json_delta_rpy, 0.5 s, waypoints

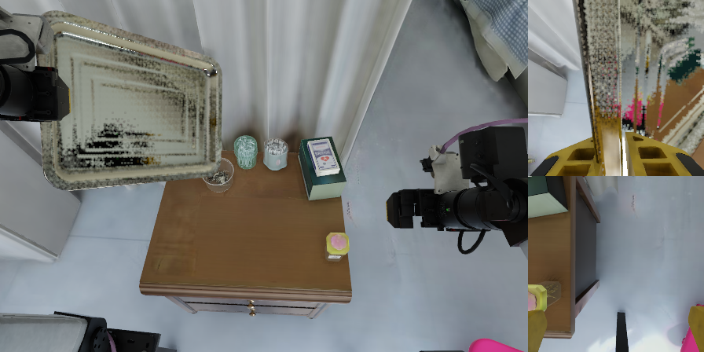R 270 -284 195, 41 4 -91, 10 -100 -1, 94. L 307 330 381, 61 19 -77, 14 -98 -12, 9. Camera 5 -13 697, 53 5 -85, 9 -100 0

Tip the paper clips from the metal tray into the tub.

{"right": {"grip": 1.00}, "left": {"position": {"x": -66.1, "y": 1.2, "z": -61.1}, "rotation": {"roll": -14.1, "pitch": 8.7, "yaw": 1.9}, "grip": 0.00}}
